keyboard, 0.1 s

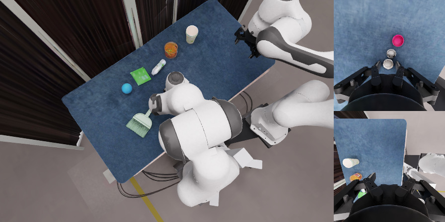R 361 829 496, 0 100 1, 62 1 -79, 85. L 44 1125 338, 0 100 0, 77 -1 -63, 48. Camera 1144, 1 97 24, 100 -1 0

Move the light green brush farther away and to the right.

L> r8 x1
